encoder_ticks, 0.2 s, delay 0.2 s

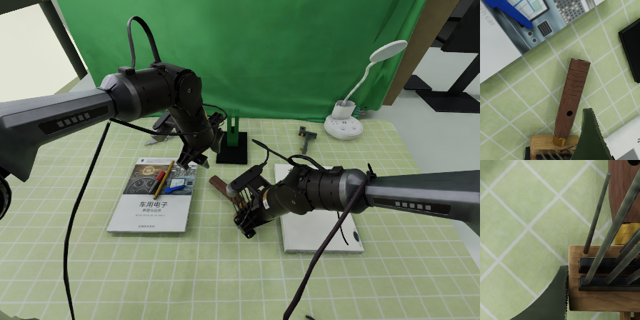R joints 47 105 -59 -4 25 5, 275 -11 28, 27 26 -93, 71 -71 1, 86. L joints -29 103 -85 2 60 -89, 367 103 138, 23 -15 -96, 83 -48 27, 41. Camera 13 38 515, 67 -2 -74, 1 -100 4
2587,3247,1382,2006,2336,2102,86,1715,3222,1076,2068,2728,1035,41

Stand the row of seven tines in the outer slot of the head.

2591,3255,1390,2013,2318,2094,99,1715,3222,1076,2068,2728,1035,42
